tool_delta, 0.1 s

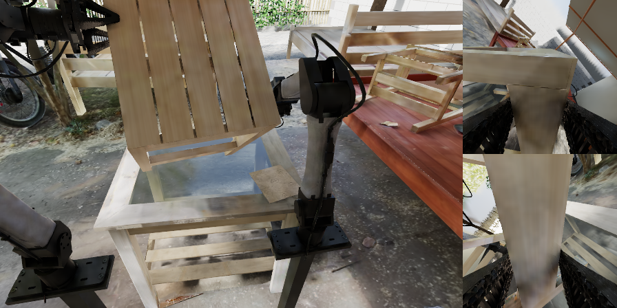R 7 400 752, -96 29 4, 23 66 72, 63. L -260 90 590, 89 13 44, 39 -71 -59, 67. Camera 581, 0 59 80, 100 0 0

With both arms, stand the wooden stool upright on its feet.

R511456481501495510459 L530518487496502489459
